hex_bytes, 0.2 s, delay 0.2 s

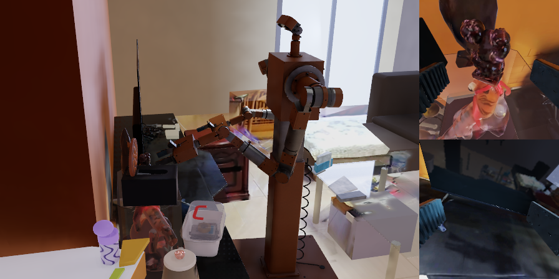R -49 766 2173, -93 36 -10, -22 -30 93, 88. L -207 656 1562, -92 38 -7, -7 0 100, 88. Camera 1106, 0 34 94, 100 0 0

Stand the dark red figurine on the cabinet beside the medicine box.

80080080080080080000080D8019A27A77FD821000
